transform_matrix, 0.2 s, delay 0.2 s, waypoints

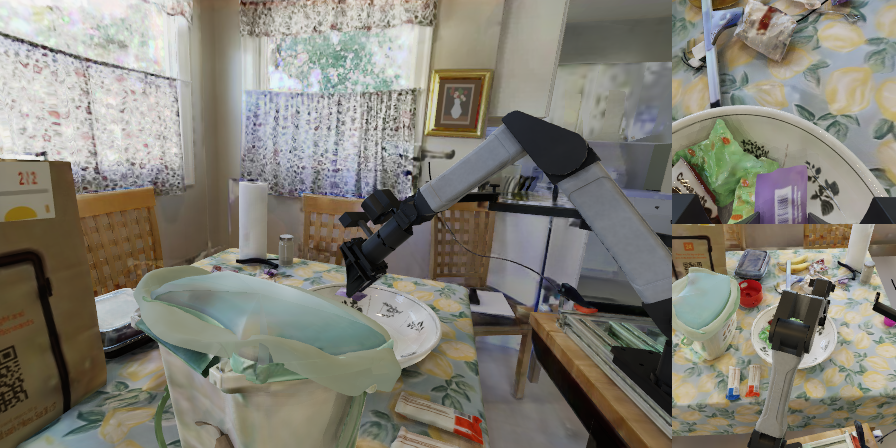R 474 -254 88, 63 -19 -75, -42 -90 -12, 39. Camera 423 456 405, 14 -97 -22, -99 -16 5
matrix: 0.651 -0.420 0.633 0.474 -0.392 -0.899 -0.193 -0.254 0.650 -0.122 -0.750 0.088; gripper: 0.039

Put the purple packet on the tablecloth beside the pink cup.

matrix: 0.591 -0.476 0.651 0.472 -0.378 -0.877 -0.297 -0.262 0.712 -0.071 -0.698 0.121; gripper: 0.036
